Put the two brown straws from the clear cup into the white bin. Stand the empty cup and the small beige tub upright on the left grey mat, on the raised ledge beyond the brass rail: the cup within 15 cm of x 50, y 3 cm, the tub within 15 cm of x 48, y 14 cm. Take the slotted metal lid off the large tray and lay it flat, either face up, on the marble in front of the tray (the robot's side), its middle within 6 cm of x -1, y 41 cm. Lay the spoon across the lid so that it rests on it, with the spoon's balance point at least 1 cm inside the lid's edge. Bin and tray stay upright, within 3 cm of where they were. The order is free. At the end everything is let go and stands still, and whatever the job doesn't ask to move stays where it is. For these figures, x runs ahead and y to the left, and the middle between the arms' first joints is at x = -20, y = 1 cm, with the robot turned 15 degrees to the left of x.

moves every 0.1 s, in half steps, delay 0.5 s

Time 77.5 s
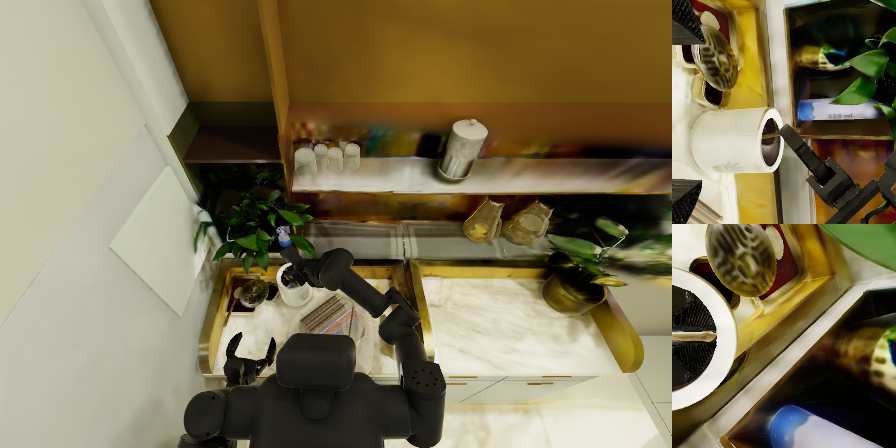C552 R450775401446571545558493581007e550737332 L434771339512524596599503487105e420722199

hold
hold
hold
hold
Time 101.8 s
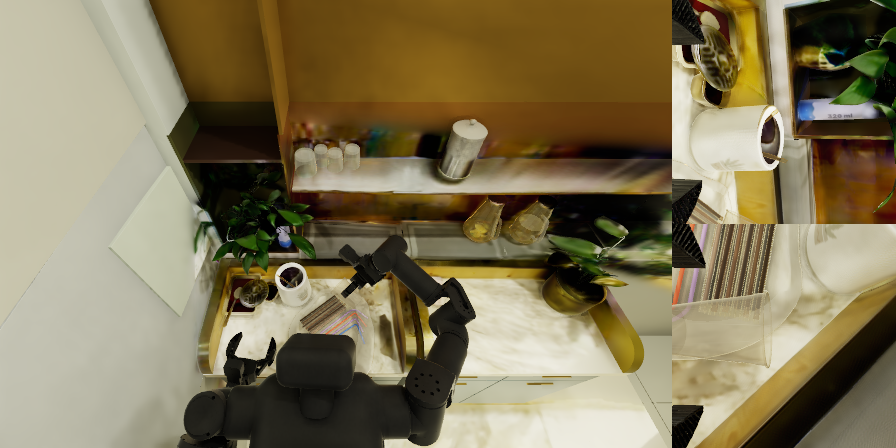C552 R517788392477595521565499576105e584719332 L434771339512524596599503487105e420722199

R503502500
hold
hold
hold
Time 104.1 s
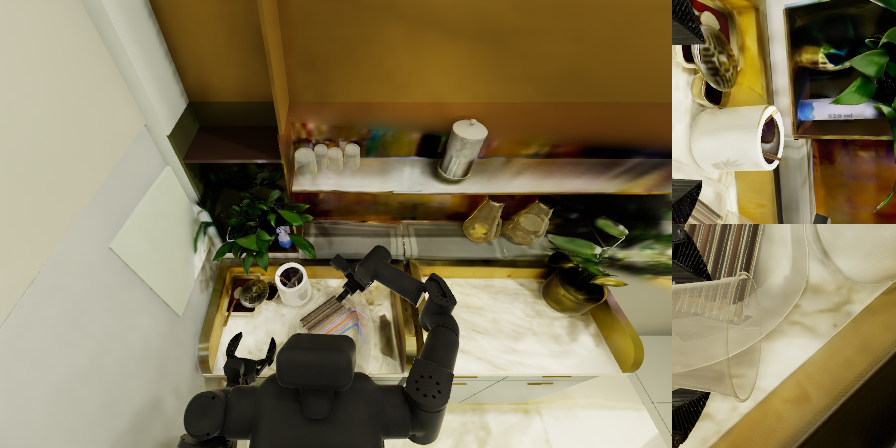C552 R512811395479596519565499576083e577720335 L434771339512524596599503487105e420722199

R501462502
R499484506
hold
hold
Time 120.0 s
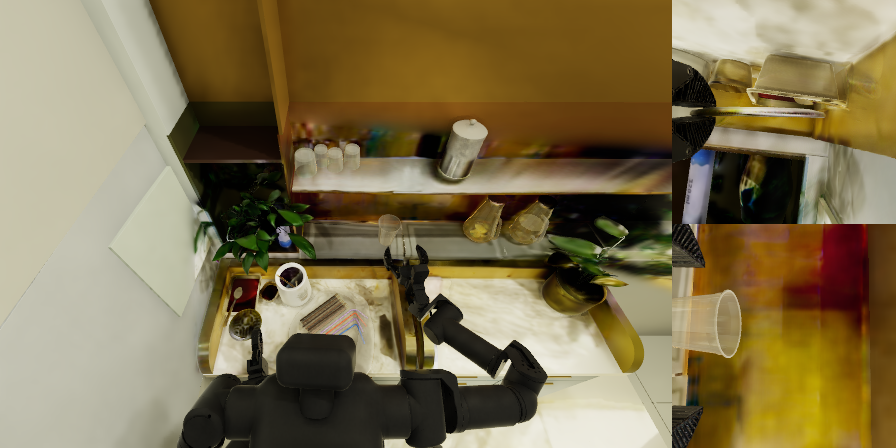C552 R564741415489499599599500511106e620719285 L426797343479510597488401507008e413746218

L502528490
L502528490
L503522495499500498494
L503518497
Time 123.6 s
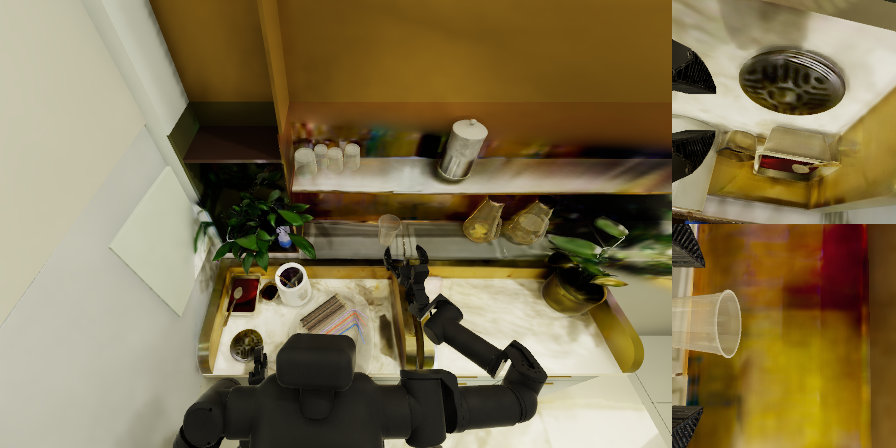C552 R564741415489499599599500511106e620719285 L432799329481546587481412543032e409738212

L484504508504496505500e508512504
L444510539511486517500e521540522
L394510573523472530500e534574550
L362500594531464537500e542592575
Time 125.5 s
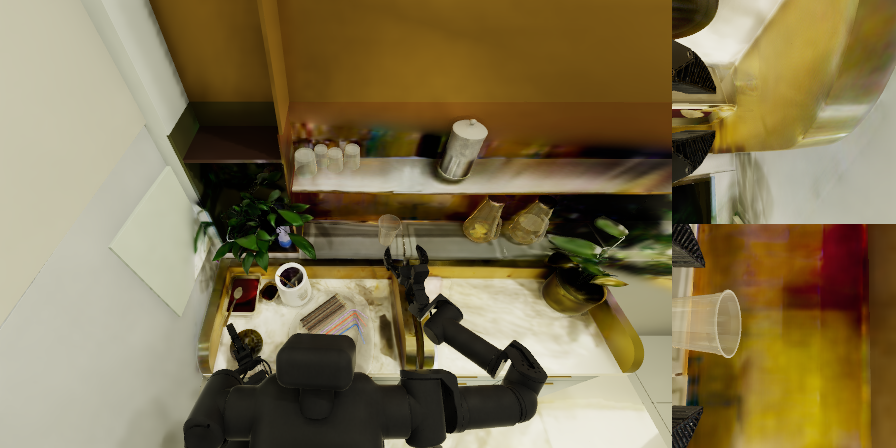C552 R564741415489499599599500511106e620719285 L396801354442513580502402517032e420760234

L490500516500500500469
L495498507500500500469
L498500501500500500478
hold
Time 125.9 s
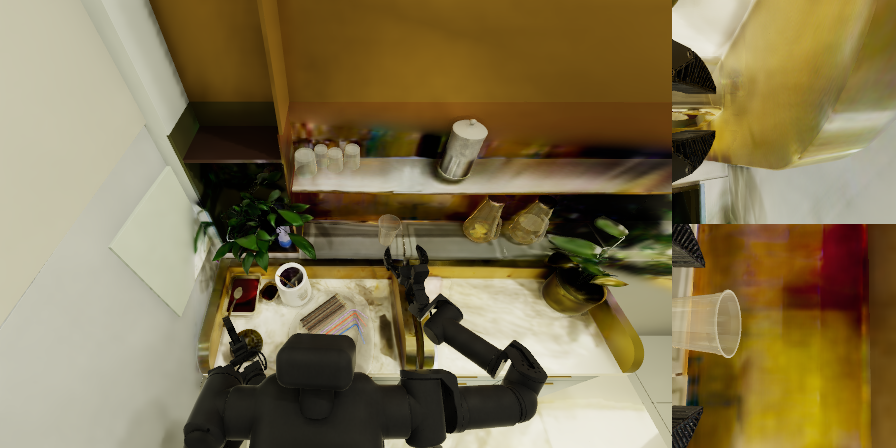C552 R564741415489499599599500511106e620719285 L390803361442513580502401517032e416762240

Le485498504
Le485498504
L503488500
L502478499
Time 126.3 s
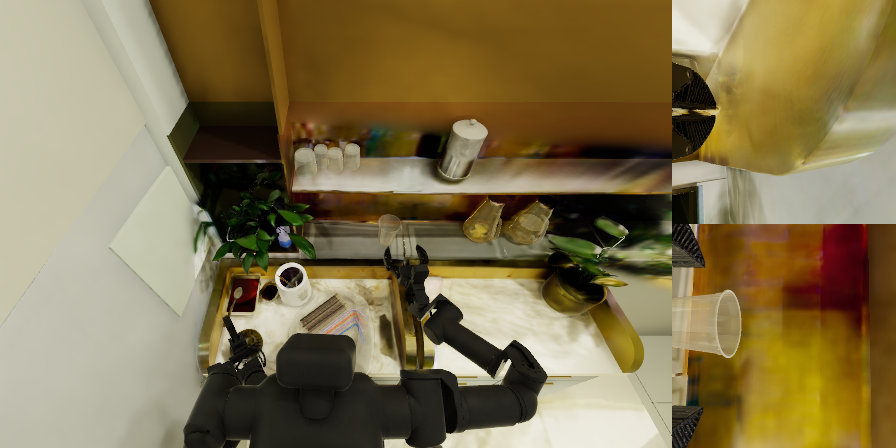C552 R564741415489499599599500511106e620719285 L389803363442512580502401517002e415762242

L499464490
L499456483
L500472487
L501494494
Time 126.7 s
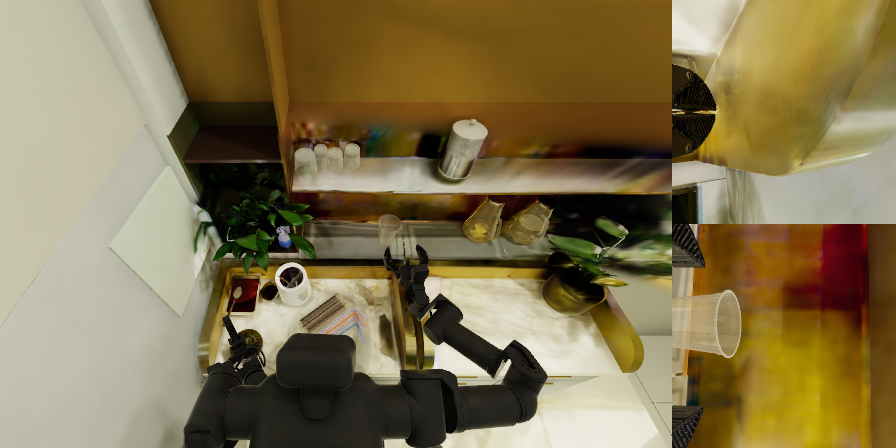C552 R564741415489499599599500511106e620719285 L389802363442512580502401517002e413762242

L499504496
hold
hold
hold
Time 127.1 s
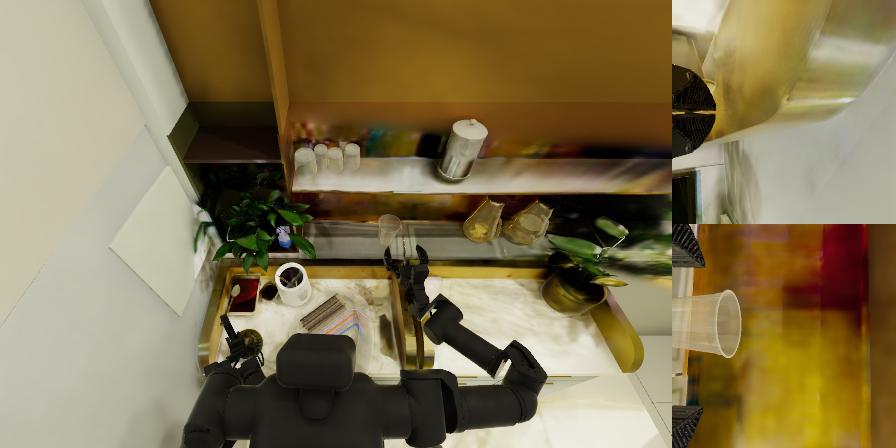C552 R564741415489499599599500511106e620719285 L389795361442512580502401516002e411761240

hold
hold
hold
L507500486500502500499
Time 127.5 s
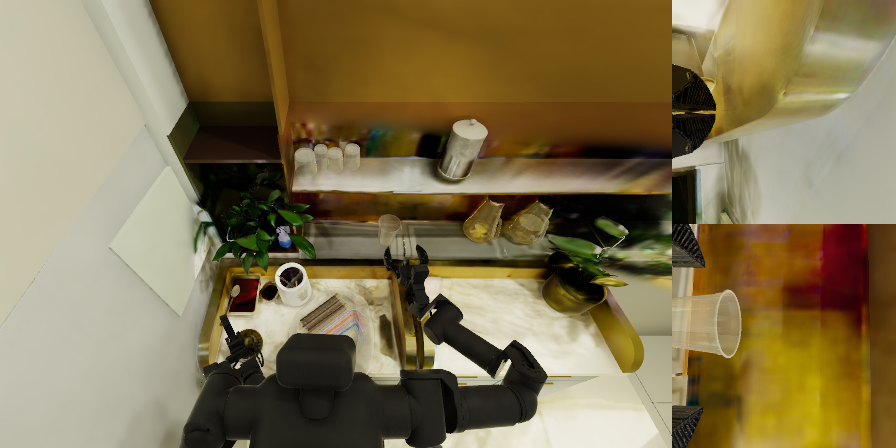C552 R564741415489499599599500511106e620719285 L389795361442512580502401517002e411760240

L513500471
L520504449499506498499
L524504435499508498499
L523508437497506500499
L522506440498506501499
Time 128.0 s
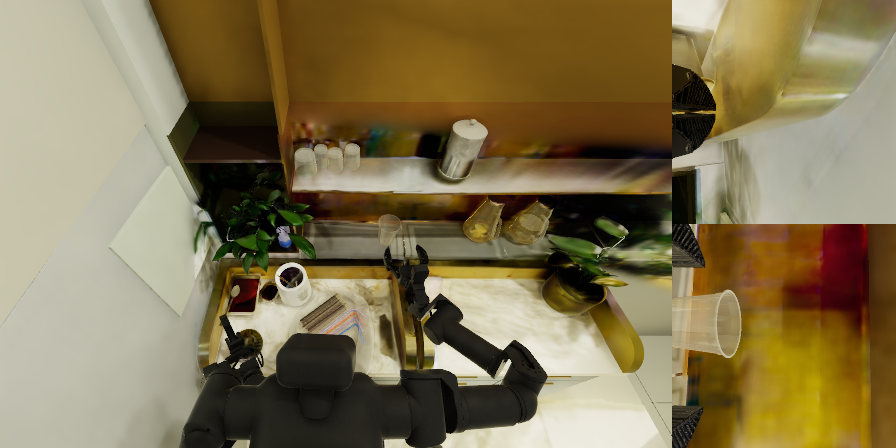C552 R564741415489499599599500511106e620719285 L390795359442512581503401516002e410758237

L527504436500508500499
L527508433497506497499
L526510431499506498499
L527514433499506498499
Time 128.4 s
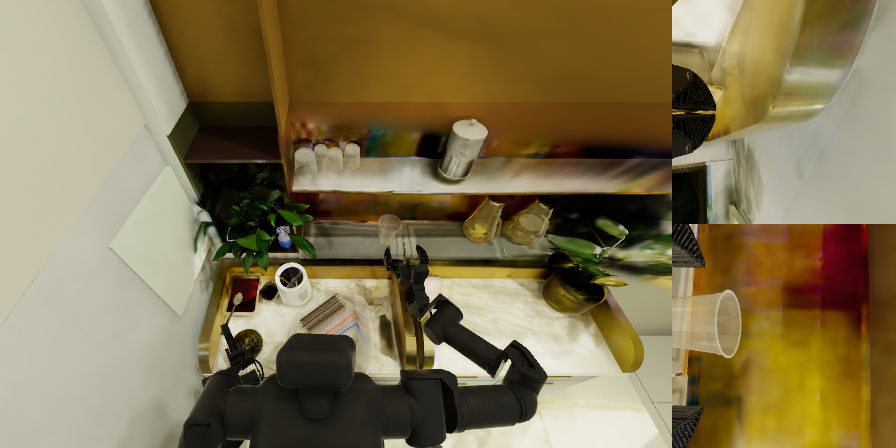C552 R564741415489499599599500511106e620719285 L394795348446512583503401516002e410753228

L524518435497504500499
L522530445
L520544452497502500499
L515544459
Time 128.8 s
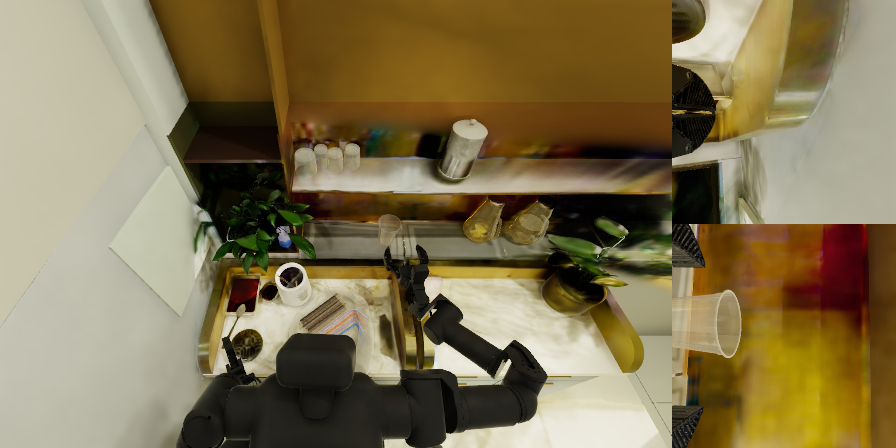C552 R564741415489499599599500511106e620719285 L399795337450511586504401515002e410747220

L509528474
L506528485
L504528492
L502528493
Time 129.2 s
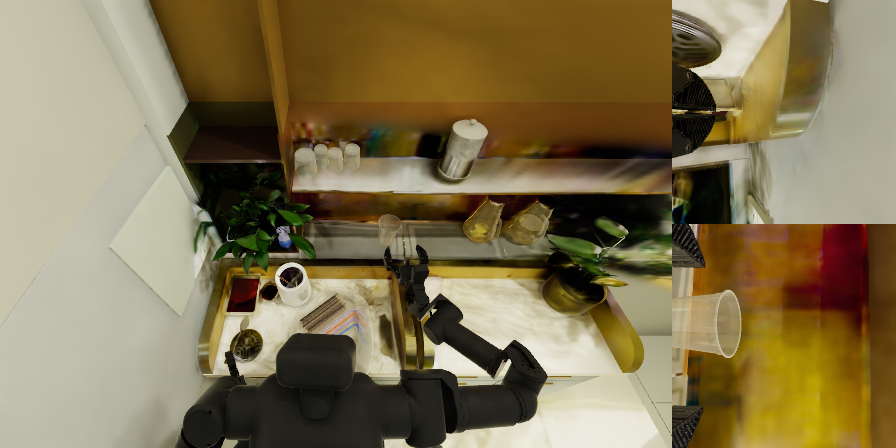C552 R564741415489499599599500511106e620719285 L403800325451511587504401515002e413742214

L500520497
L500518497
L502514499e494506508
L502514499e492506509
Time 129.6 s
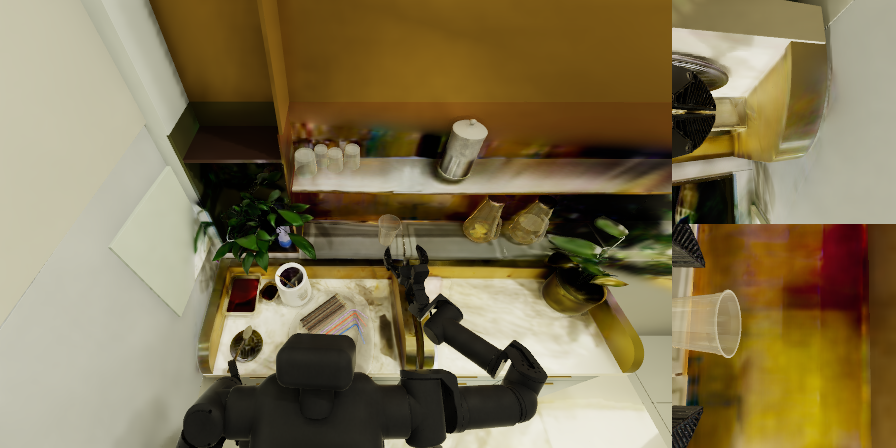C552 R564741415489499599599500511106e620719285 L405806321452513587504401517002e415742213

L501512502
L501514502
L501510502
L501504502
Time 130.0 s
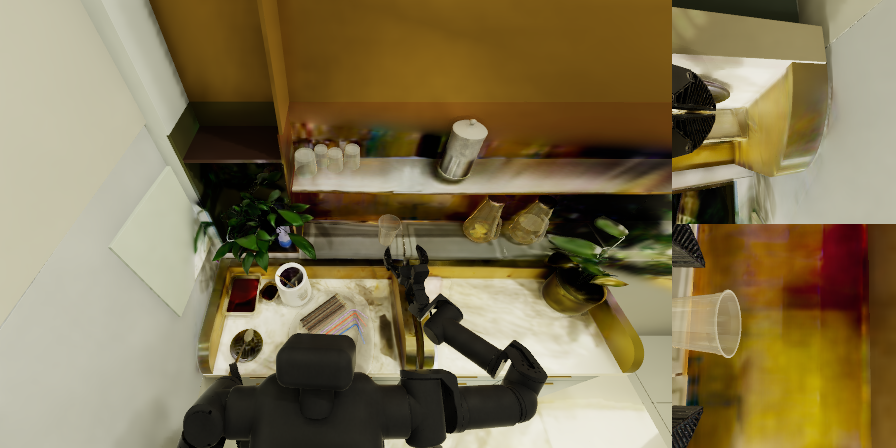C552 R564741415489499599599500511106e620719285 L405810320452512587504401516002e416744214

hold
hold
hold
L500504503487498490514
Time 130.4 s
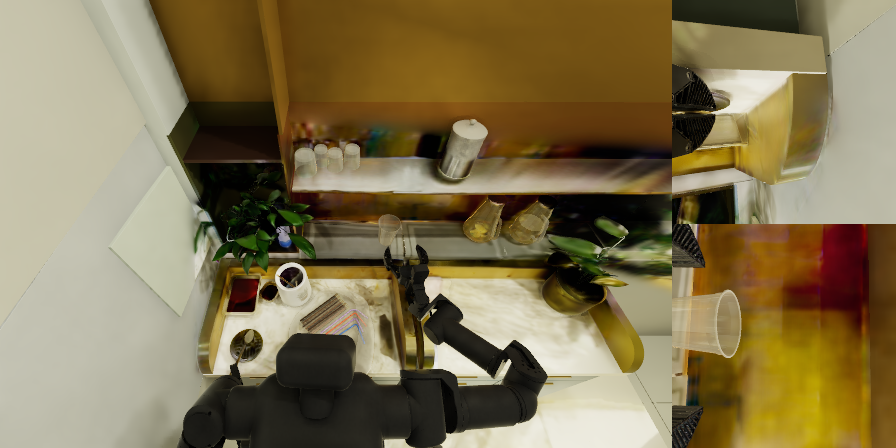C552 R564741415489499599599500511106e620719285 L405812320452512587505401516002e416745215

L500508503473496483510
L500502503469496482516
L501502502469496482511
L504502502471496480514
L506504501471496480509
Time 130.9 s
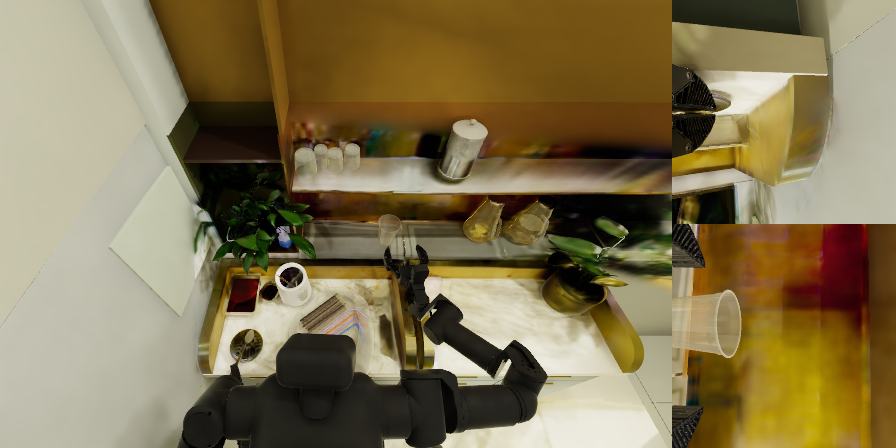C552 R564741415489499599599500511106e620719285 L405813321451520585500403523007e413744215

L510504494469496479508
L520506486469496479505
L531498474483498489500
L538492468e531490469
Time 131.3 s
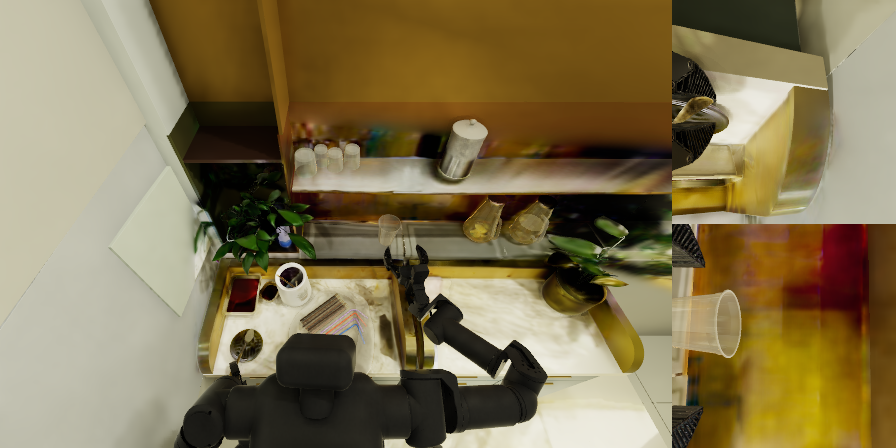C552 R564741415489499599599500511106e620719285 L404814321453545576486411544022e406742218

L533496467e541486458
L520484468
L515462474
L516464482
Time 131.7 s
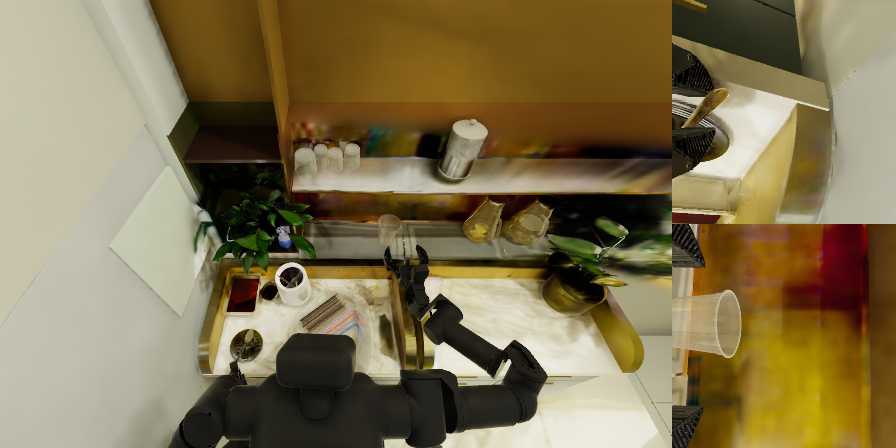C552 R564741415489499599599500511106e620719285 L407814319456561567477421557028e402741219

L509476489e521478472
L503488495e519482476
L496498493
L497500497
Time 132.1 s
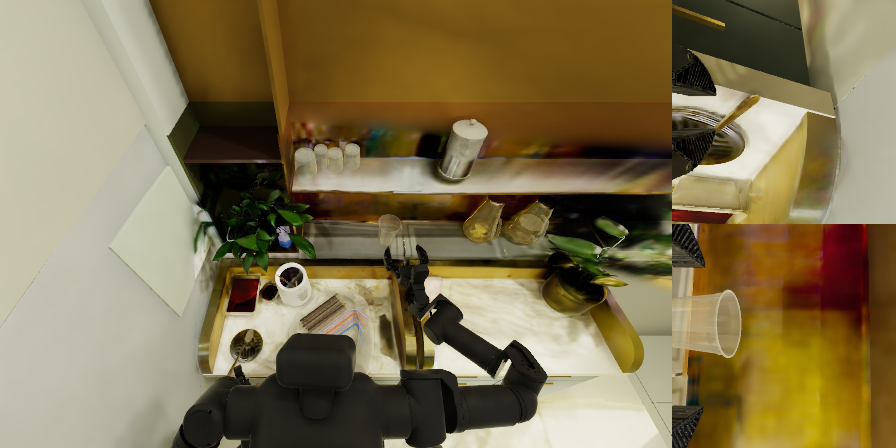C552 R564741415489499599599500511106e620719285 L412809314457561566477421557028e407739214

hold
hold
hold
hold
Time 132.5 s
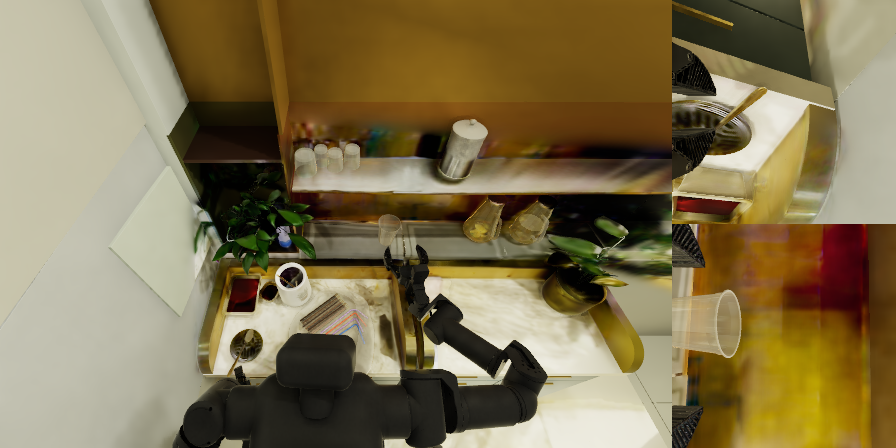C552 R564741415489499599599500511106e620719285 L414806312457562566476422557028e409737211

hold
L498494507501502502500e496498501
L499478533509508508500e492502506
L500456568520518515500e489508512
L504432598531528524500e484512518
L511408616537534532500e479516525
L527392623542542538500e476520531
L547378625547548544500e474520535
L569378614546552552500e474522540
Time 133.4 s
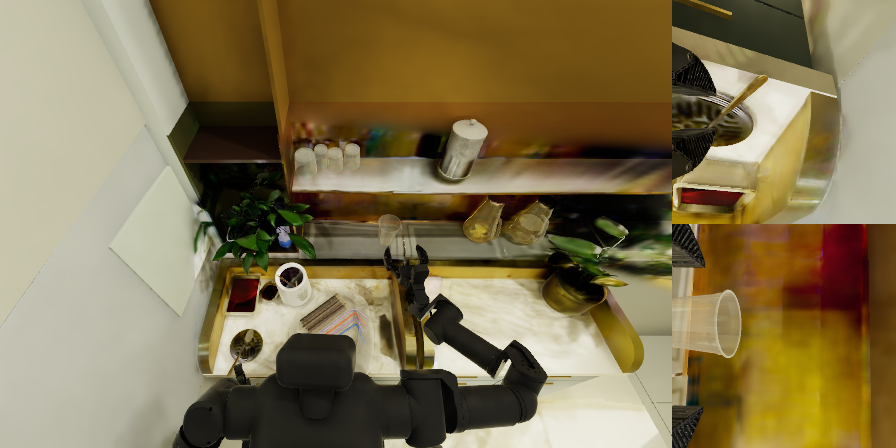C552 R564741415489499599599500511106e620719285 L414799322459552575487415551028e407738213

L589384600545556557500e470522546
L601404580541558562500e467520548
L607432562538558567500e466518549
L602472547531556571500e467516551
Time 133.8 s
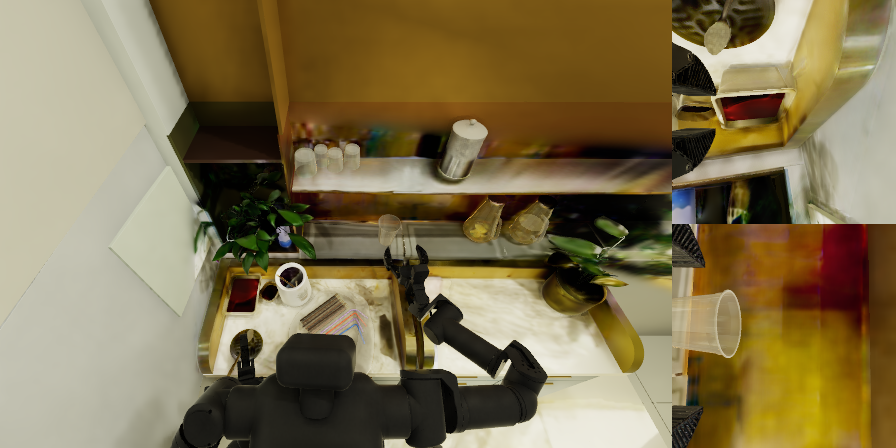C552 R564741415489499599599500511106e620719285 L420779343474520594520405525028e403741218

L586508538523552574500e467512551
L558540532514548577500e467506551
L500500500500500500500
L500500500500500500500
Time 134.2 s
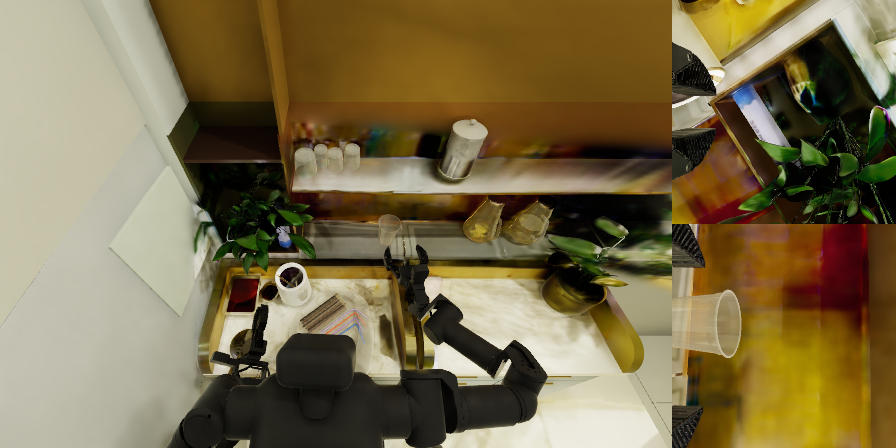C552 R564741415489499599599500511106e620719285 L442759360516487598561424480028e398744226

L490494501501496494500
L491490492
L495494494
hold
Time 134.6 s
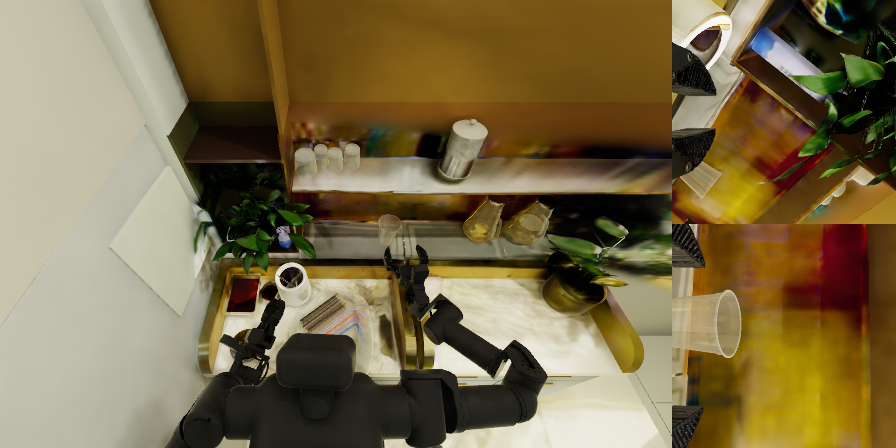C552 R564741415489499599599500511106e620719285 L452759362535486593571440464028e396746230

hold
hold
hold
L506498501501502502500e503502500
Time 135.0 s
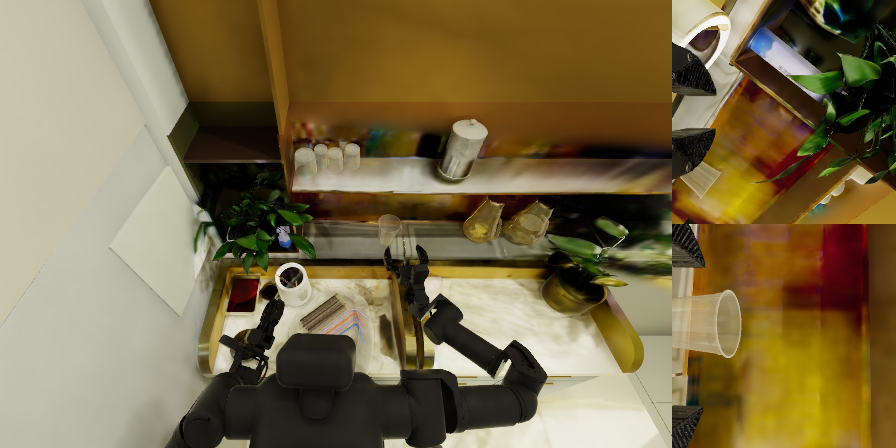C552 R564741415489499599599500511106e620719285 L450758362533485593571439465028e395745230

L517490504508506509500e505508503
L528480508515512521500e509514508
L536480515521518532500e514520514
L538488518525522539500e518526519
L536504522523522546500e522532523
L523526528518522553500e525534526
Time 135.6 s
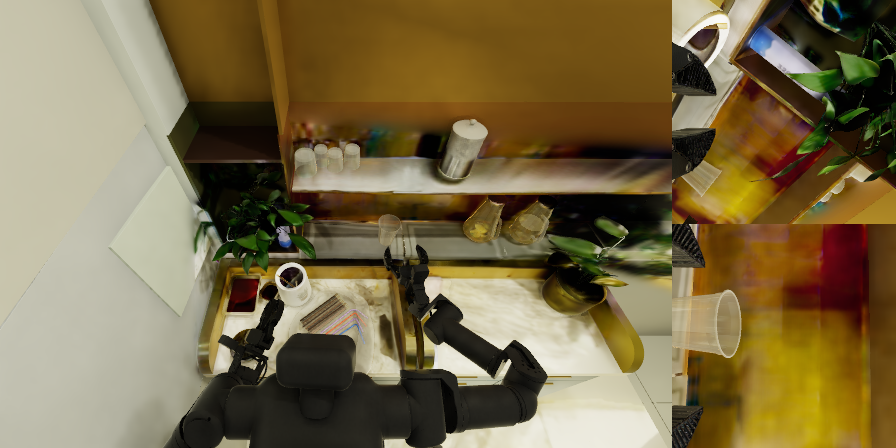C552 R564741415489499599599500511106e620719285 L451757362535484592572441462028e396746230

L504546536513518557500e527534529
L478564545508514559500e528534534
L453578550498508557500e528534537
L423584554490500553500e529532538
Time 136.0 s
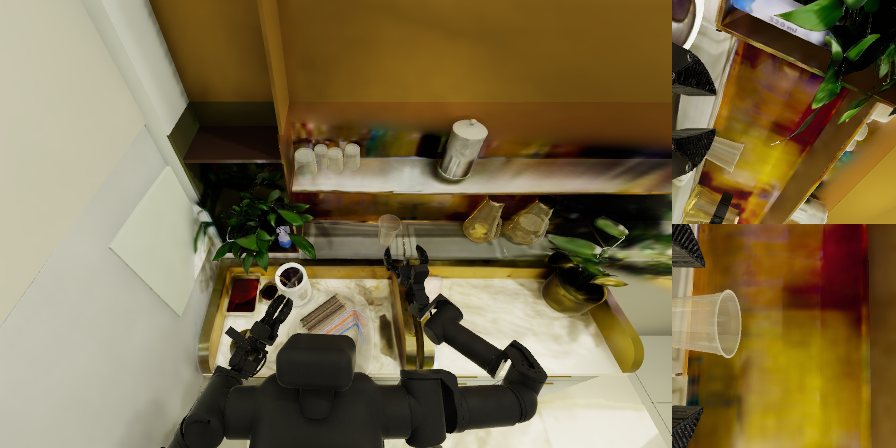C552 R564741415489499599599500511106e620719285 L462756364558484580576475440028e400751234

L405582551484496547500e529530538
L391574544481490539500e526526538
L386564535480486532500e524522535
L394552523479484525500e523518530
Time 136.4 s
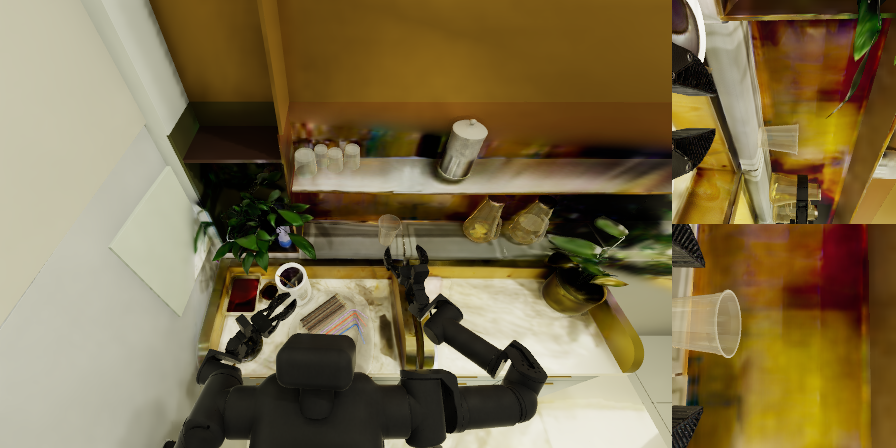C552 R564741415489499599599500511106e620719285 L457772372568510573572508431028e405757240

L411540515482486515500e520516527
L432526510486488509500e515512521
L458514506491492505500e509506514
L484504503e504502507
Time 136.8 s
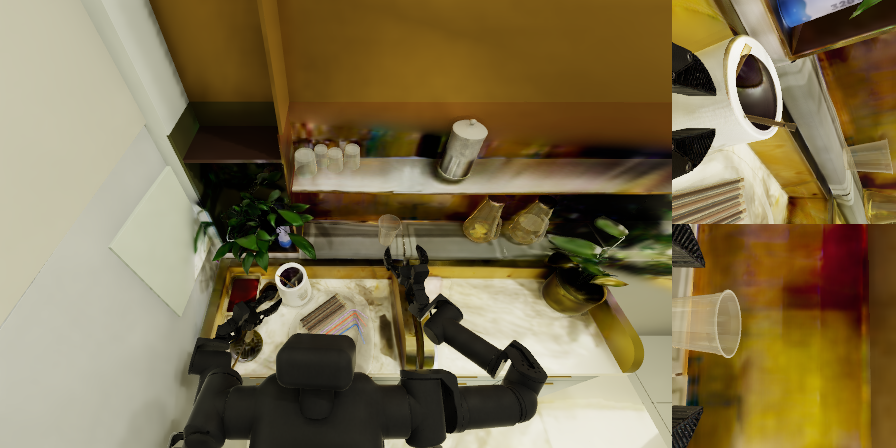C552 R564741415489499599599500511106e620719285 L438787378559537572572518433028e409762246

L495500504
hold
hold
hold
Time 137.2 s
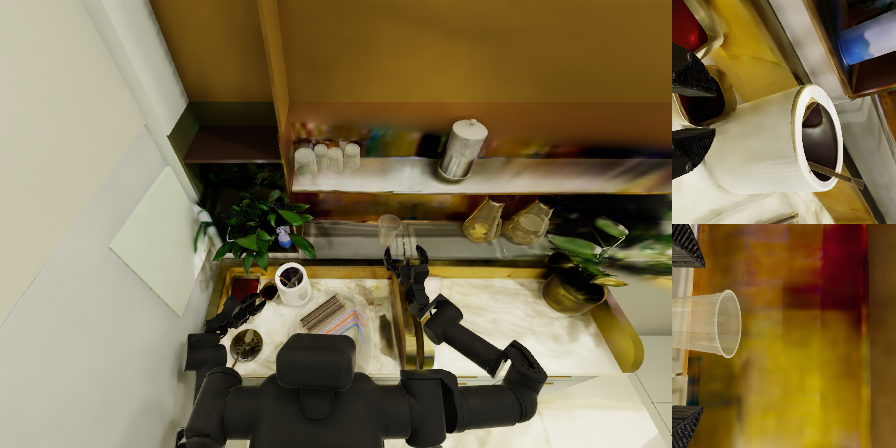C552 R564741415489499599599500511106e620719285 L424793380549549572575518436028e412764250

hold
L507510505497504503500
L513520510494508505500
L525534518489516509500
L531542521486520512500e456490550
L525532518489516509500e465490542
L519526513494512508500
